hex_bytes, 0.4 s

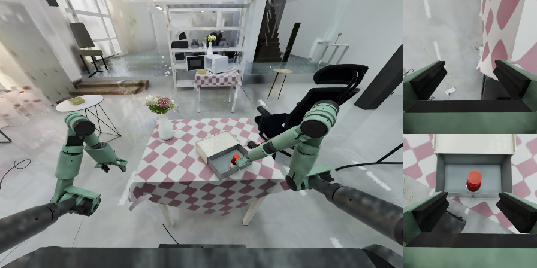R 198 476 394, -23 88 42, 87 0 48, 75. L -457 583 409, 2 100 4, 100 -2 3, 75. Camera 615, 0 63 78, 100 1 0

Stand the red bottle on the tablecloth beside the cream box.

8CB83DA46800809800009800800800800800800000
